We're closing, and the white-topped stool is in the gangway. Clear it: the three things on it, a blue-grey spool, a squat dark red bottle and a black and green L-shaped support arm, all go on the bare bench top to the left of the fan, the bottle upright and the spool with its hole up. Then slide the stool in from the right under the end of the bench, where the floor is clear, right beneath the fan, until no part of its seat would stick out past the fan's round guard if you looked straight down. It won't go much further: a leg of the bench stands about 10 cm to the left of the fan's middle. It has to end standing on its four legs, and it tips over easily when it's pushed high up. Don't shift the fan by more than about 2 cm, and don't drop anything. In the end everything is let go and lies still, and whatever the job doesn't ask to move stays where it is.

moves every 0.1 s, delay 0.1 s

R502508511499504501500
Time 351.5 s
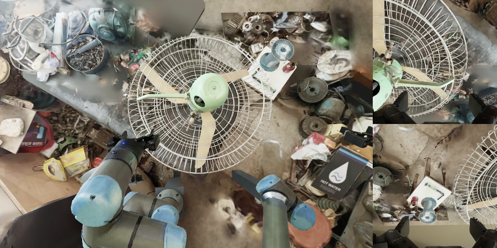C584 R645646262501587549400500501087 L460648259499589546400501496088

R503516523498508502500
R506530543495515504500
R508538554494519505500
R509544563493522506500
R509542562494522506500
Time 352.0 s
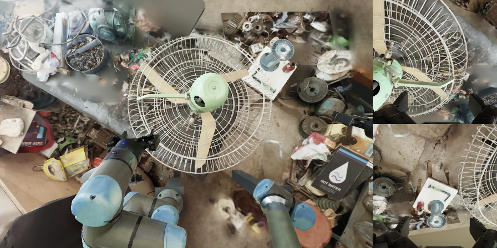C584 R647657277505590543402496521087 L460648259499589546400501496088

R508542562494522506500
R508543562494522506500
R508543563494522506494
R509543563494522506494
R509543562494522505493
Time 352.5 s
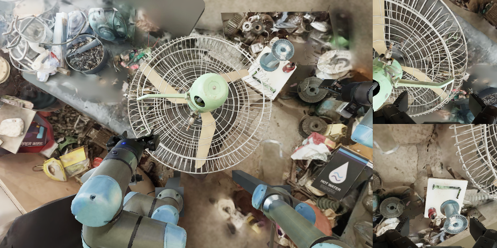C584 R651677306509595531416491554084 L460648259499589546400501496088

R509543562494522505500
R508543562494522506500
R508543563493522506500
R508543562493521506500
R508543562493521506500
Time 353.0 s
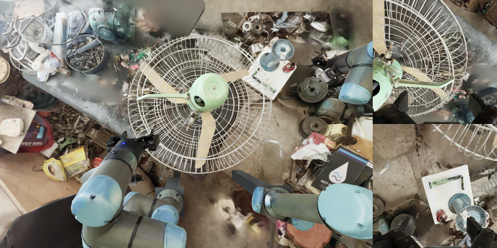C584 R656698337509598516444492582080 L460648259499589546400501496088

R508544562494522506500
R507544563494522506500
R507545562494522506495
R507544561494521506495
R507549557494518505494
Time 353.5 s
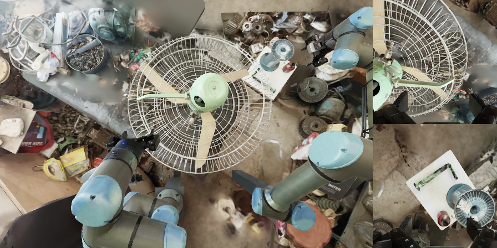C584 R659717365503600505476496597076 L460648259499589546400501496088

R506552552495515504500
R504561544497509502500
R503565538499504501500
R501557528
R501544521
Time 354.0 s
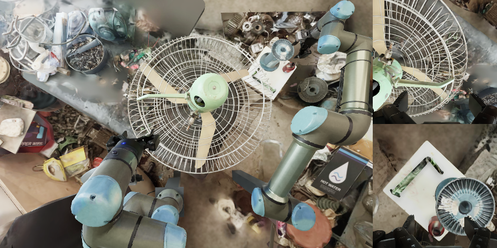C584 R662744385500600500489500599074 L460648259499589546400501496088

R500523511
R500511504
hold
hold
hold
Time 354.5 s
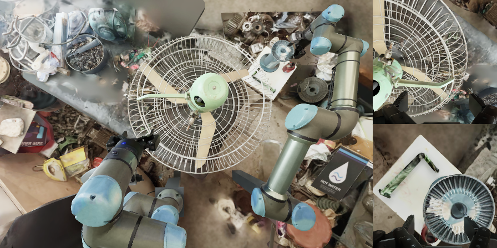C584 R662749388500600500489500599074 L460648259499589546400501496088

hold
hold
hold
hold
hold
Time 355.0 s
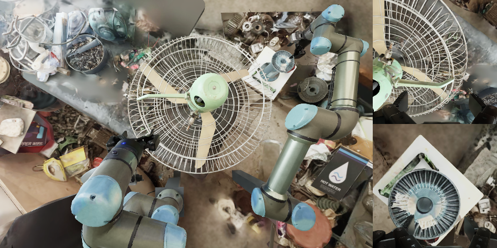C584 R662749388500600500489500599074 L460648259499589546400501496088

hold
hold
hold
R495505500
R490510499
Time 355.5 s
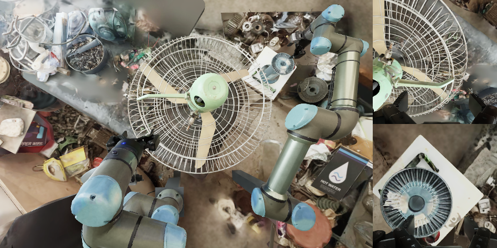C584 R662749388500600500489500599074 L460648259499589546400501496088

R489516499
R492517499
R496517500
R498520499
R499520499
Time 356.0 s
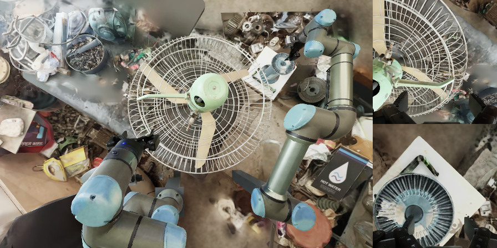C584 R658756388500600500489500599074 L460648259499589546400501496088

R500520499
R500520499
R500519500
R500519500
R500520499
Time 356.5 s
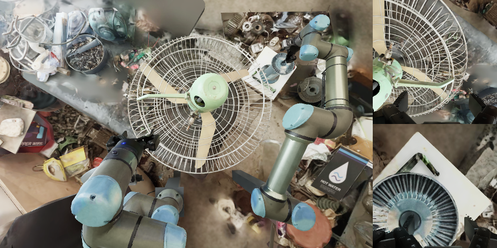C584 R658765388500600500489500599074 L460648259499589546400501496088

R500517499
R500515499
R500508500500501500460
R500503500500501500460
R500501499500501500460
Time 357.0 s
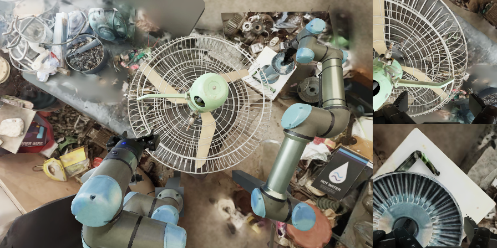C584 R658770388500600500489500599070 L460648259499589546400501496087

R500500499499500500460
R500500499499500500460
R500500500500500500460
hold
hold
